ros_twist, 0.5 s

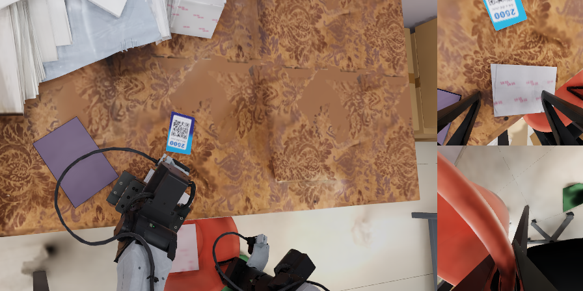R 99 -225 -89, 17 24 -95, -50 -82 -30, 17. L 280 -26 22, 21 -32 -92, -55 -82 16, 98. Camera 299 195 856, 9 -41 -91, -5 -91 41

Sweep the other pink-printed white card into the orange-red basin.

right_twist: {linear: {x: 0.000, y: 0.000, z: 0.000}, angular: {x: 0.00, y: 0.00, z: 0.00}}
right_gripper: {position: 0.000}
left_twist: {linear: {x: -0.037, y: -0.048, z: -0.004}, angular: {x: -0.01, y: -0.01, z: -0.01}}
left_gripper: {position: 0.098}
